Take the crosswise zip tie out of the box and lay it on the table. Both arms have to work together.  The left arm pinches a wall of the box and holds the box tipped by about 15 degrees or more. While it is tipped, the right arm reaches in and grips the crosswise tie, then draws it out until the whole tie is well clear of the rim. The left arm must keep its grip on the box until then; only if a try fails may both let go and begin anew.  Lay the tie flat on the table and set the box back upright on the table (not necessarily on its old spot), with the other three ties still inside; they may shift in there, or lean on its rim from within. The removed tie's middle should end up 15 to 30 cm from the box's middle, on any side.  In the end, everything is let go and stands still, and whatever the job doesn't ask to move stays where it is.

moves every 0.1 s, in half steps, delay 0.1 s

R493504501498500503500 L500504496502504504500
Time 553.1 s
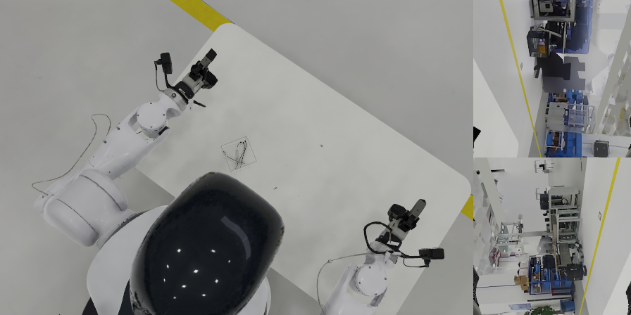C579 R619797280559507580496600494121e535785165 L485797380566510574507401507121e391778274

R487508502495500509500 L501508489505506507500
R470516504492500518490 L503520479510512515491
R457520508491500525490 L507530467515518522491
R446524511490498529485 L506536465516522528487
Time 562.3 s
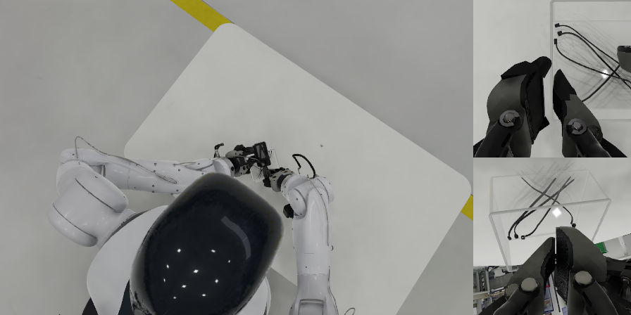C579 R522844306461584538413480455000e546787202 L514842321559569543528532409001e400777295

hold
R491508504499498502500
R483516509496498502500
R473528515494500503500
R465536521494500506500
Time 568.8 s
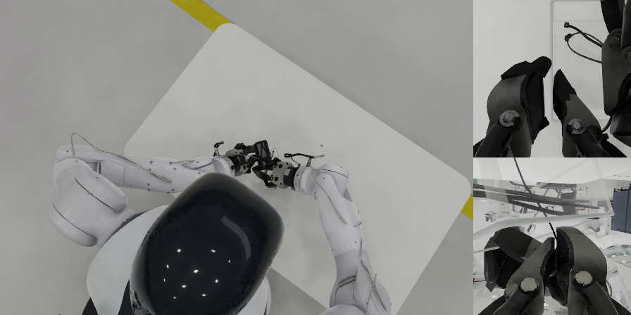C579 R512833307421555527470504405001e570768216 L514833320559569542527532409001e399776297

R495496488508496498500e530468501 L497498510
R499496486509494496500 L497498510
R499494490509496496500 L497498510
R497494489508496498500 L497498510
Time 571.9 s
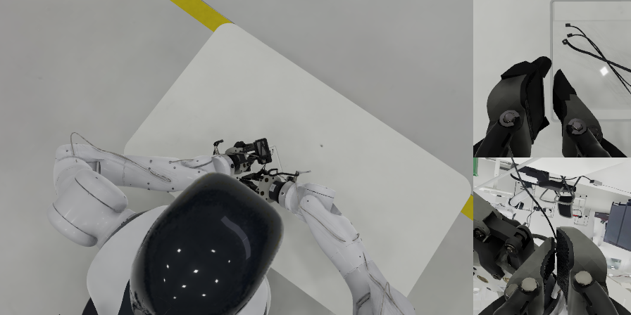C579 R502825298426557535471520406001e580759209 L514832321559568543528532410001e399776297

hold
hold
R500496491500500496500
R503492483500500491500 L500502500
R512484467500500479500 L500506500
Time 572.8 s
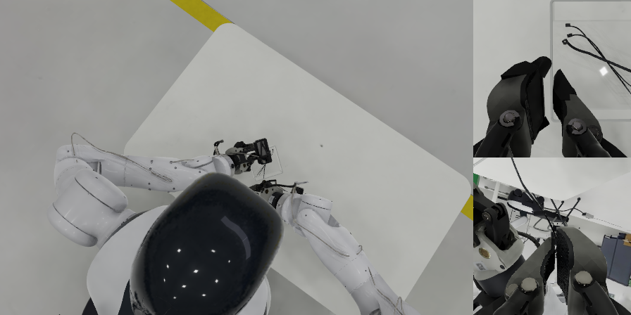C579 R507823289440572534475524406001e585754202 L514834321559568543528533410001e399776297

R561526493488502481500 L497514501
R558530503490502485500 L498512503497500498500
R556532507490502485500 L498514503492500498500
R560534508487502486500 L496516507489500499500
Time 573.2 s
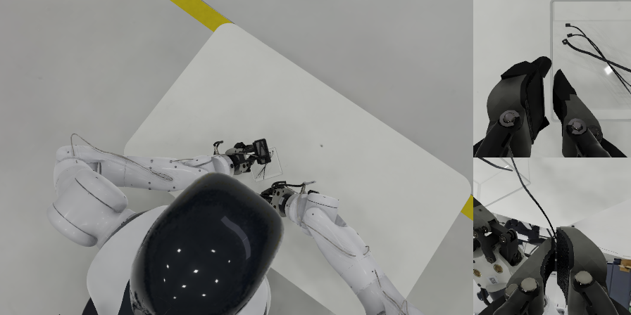C579 R519828287451582529477520405001e586751202 L514836321560569540528529408001e399776297

R563536510487502486500 L494516510489500499500
R564538513487502486500 L496516511489498496500
R563538510487502486500 L496518511487498495500
R563538510488502484500 L495520509486500497500
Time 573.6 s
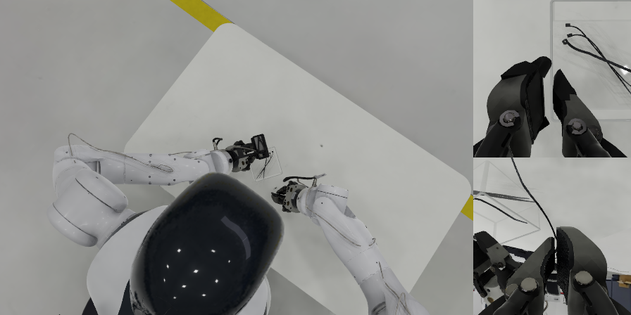C579 R531835288459589522478513403001e586750206 L514840322562571534529520406001e398776297

R561540509487502486500 L494518510486500497500
R561542507486504485500 L496518511487498495500
R556538507487504486500e494486538 L495518513489498496500
R544540500489502487500e494486538 L495518509488500498500
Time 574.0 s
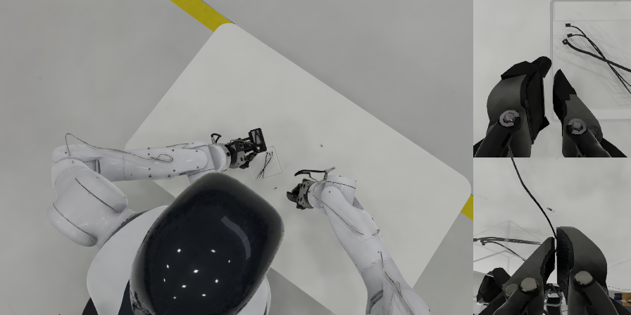C579 R543843289469594514477506403001e585750211 L513843323564572527529509405001e397775297

R539542497491500488500 L497516510490500497500
R529540493492500491500 L499512511493498496500
R519528495492500493500 L498508508495498497500
R509526492494500494500 L500506504
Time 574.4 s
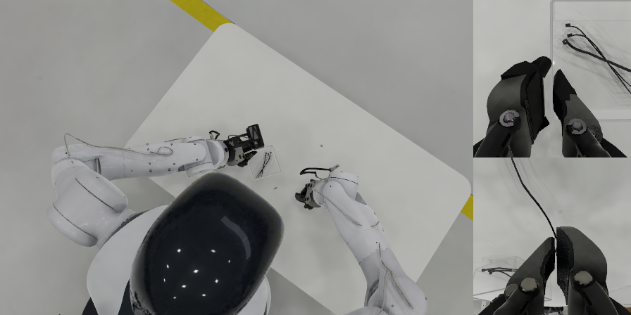C579 R551851289476597508476502403001e583749217 L513847324566572522530502404001e397775297

R507524492e496490519 L500508504
R505524491498500496500e498488520 L499506502498500499500
R512516495 L502504501
R508512498498500496500 L501504503
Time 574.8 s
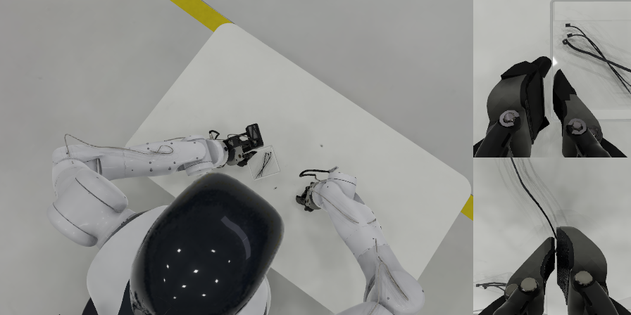C579 R552855287478597506476501403001e583749219 L512848325566572521530500405001e398776297

R506514497 L501504503
R501510498
R501512498e497490517 L502502501
R501514498e495488520 L501504503
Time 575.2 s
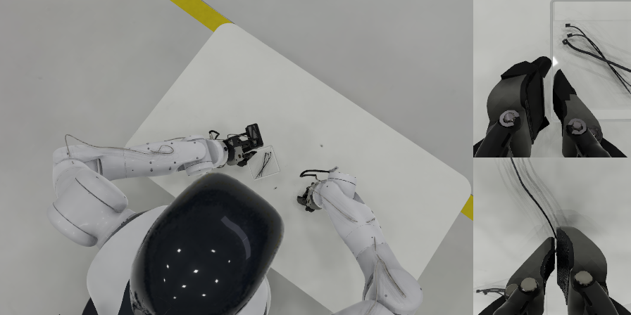C579 R553857287479598505475500403001e582749221 L512849325566572521530500405001e398776297

R505508498 L499504502
R503500502
hold
hold
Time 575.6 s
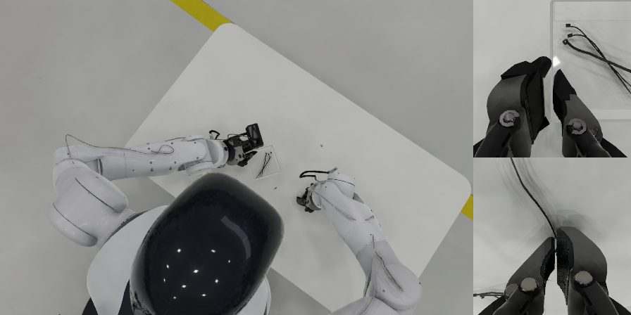C579 R553859287479598505476500403001e582748223 L513849325567572521530500405001e398776297

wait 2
R502500501498500499516 L499502502499500502519
R502500501498500499516 L499502502499500502519
R500498500500500500512 L503496499498500499517
L503494499498500499506
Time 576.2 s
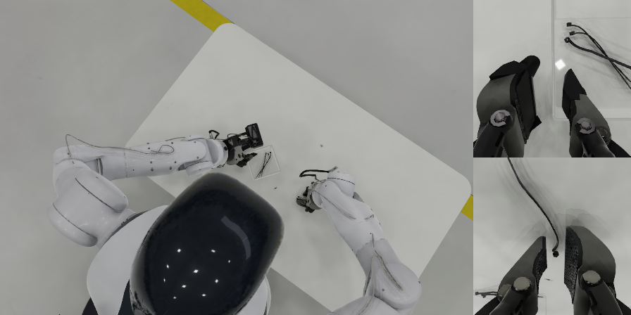C579 R553858287479598505476499403014e582747223 L512850325566573521530500405018e398776297

R501492498e503484506 L503484499
R503486499e505478507 L502478501
R501464503 L499460502
R496444502 L493446501
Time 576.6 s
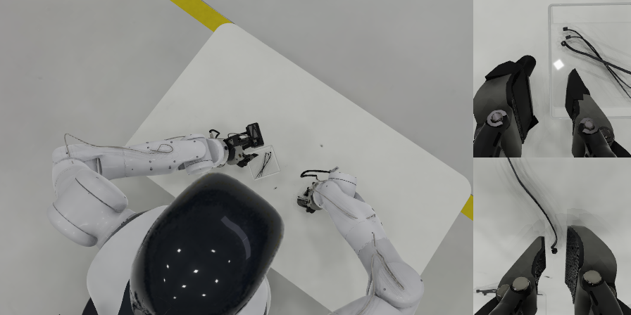C579 R553856286480598504476499403015e583744223 L512846325566573520530499404021e397775297

R501426503 L482434495
R502416504 L471430490
R502432505 L473446491
R502452505 L478462494
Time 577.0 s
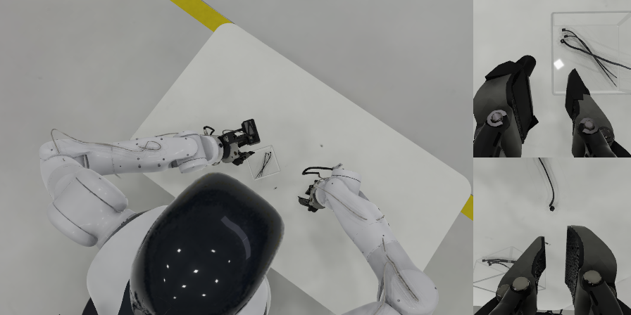C579 R553843286480598504476499403015e586737221 L509834324566572520530499405021e391771299

R499478502 L487484495
R501492503e500488504 L495494497
Re500490504
hold
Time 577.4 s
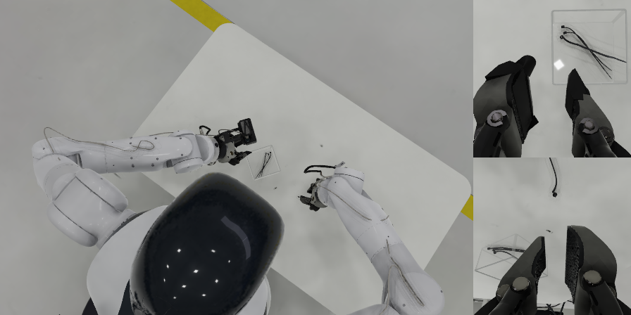C579 R553839287480598505476499403015e587734220 L507831323566572520530500404021e388768299

hold
hold
hold
hold
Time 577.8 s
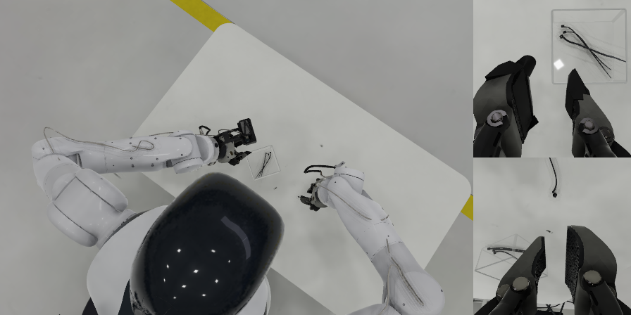C579 R553839287480598504476499403015e587734220 L507831323566572520530499405021e388768299

hold
hold
hold
hold
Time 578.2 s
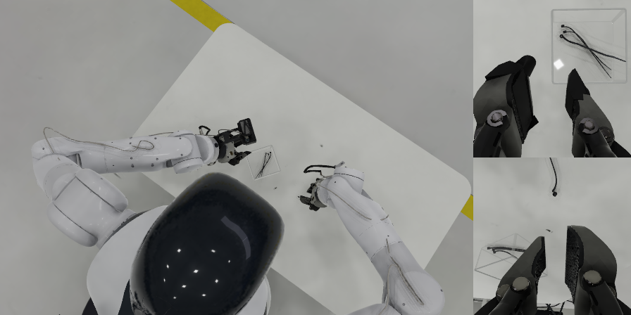C579 R553839287479598504476499403015e587734220 L507831323566572520530499405021e388768299

hold
hold
hold
hold
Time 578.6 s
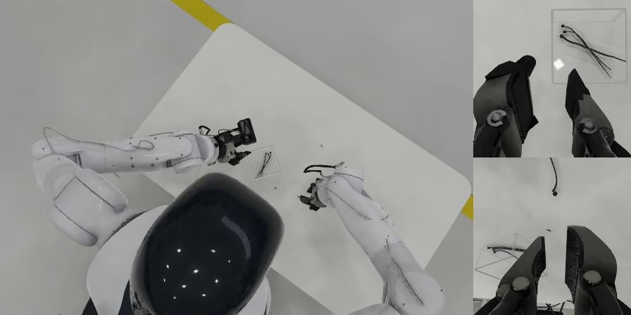C579 R553839287479598505476499403015e587734220 L507831323566572520530499405021e388768299

done
